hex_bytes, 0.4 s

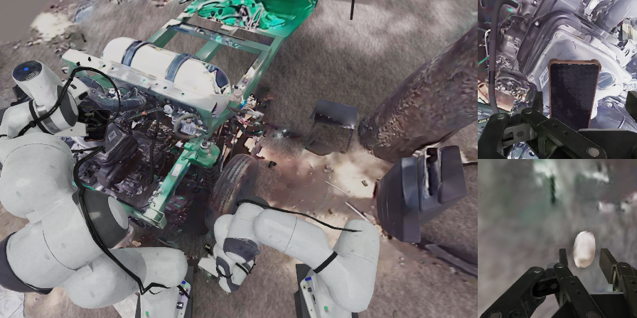R -127 1497 396, -28 95 17, -84 -32 44, 40. L -541 787 651, -8 96 27, -99 -6 -9, 88. Camera 1528, 0 84 55, 100 -1 0

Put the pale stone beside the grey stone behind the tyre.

58C4A660E9BB7A595A8AE800800800800800800012
